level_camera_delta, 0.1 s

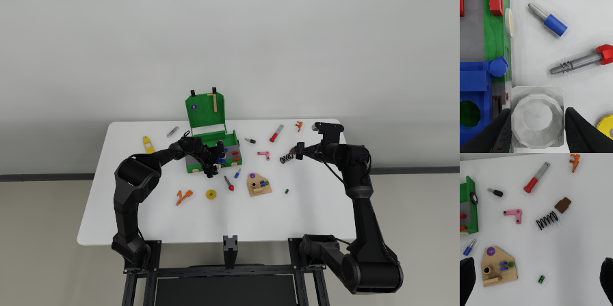R 277 683 406, -10 82 56, 99 12 0, 98. L -60 920 458, 33 94 4, 18 -2 -98, 40. Camera 991, 1 87 50, 100 -1 0

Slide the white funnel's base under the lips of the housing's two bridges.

R500500500500500500502 L500495506502500499460
